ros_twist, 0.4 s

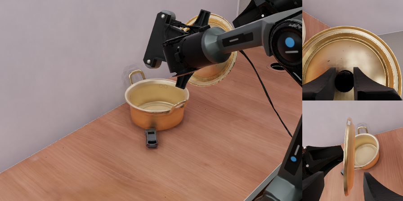R 257 -103 283, 72 34 -61, 4 -89 -45, 50. L 338 -43 225, 46 -81 -37, -3 -43 90, 23. Camera -174 643 615, 59 -61 -53, -73 -68 -2

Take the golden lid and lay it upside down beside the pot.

right_twist: {linear: {x: 0.051, y: 0.026, z: -0.043}, angular: {x: 0.01, y: -0.02, z: 0.00}}
right_gripper: {position: 0.042}
left_twist: {linear: {x: 0.000, y: 0.002, z: 0.001}, angular: {x: 0.00, y: -0.01, z: 0.00}}
left_gripper: {position: 0.000}
